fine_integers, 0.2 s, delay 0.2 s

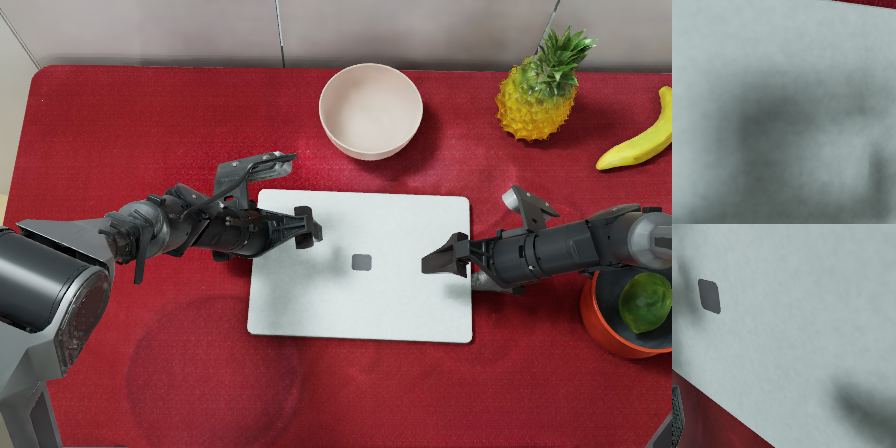R 280 -145 49, 3 71 -70, 1 -70 -71, 100. L 332 87 38, 24 -43 -87, -1 -90 45, 100. Camera -10 11 961, 37 0 -93, 1 -100 0
27972,-14521,4855,-23489,44,-412,9980,33171,8683,3786,26616,642,3226,9980

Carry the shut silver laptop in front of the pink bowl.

27255,-16123,4764,-23398,-45,-124,9970,31884,10076,3870,26588,607,2606,9980
